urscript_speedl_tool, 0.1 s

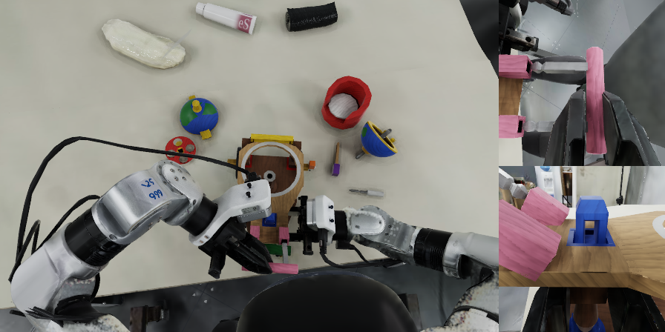R 21 584 132, -100 -1 2, 2 1 100, 22. L 23 502 60, 74 52 -43, -4 -60 -80, 12. Camera 686, 0 93 37, 100 0 0

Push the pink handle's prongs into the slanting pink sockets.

speedl(in_tool([0.000, 0.000, 0.000, 0.00, 0.00, 0.00]), a=5) # right
rq_move(255) # right
speedl(in_tool([0.001, -0.023, 0.000, 0.00, 0.00, 0.00]), a=5) # left
rq_move(255) # left
